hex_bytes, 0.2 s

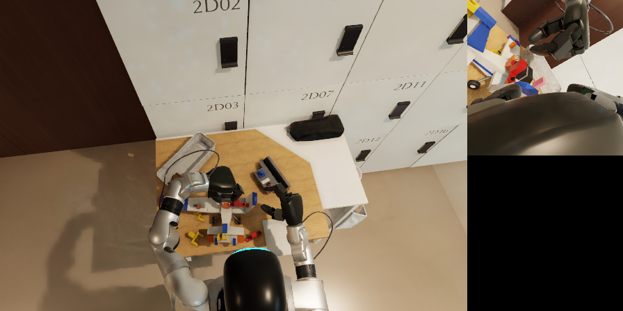R 95 916 334, -90 21 37, 7 -80 60, 55, tips -32 50 132, -32 113 127, -56 43 54. L -27 937 337, 9 97 -22, 99 -5 16, 27, tips 7 66 130, 4 99 132, 43 42 58. Camera 1115, 0 88 47, 100 0 0

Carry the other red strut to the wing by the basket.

80A76A80791681D69297980D8567FC8137B47FA8008008007FC70D7E3730781679A6A800800800800800800800800800
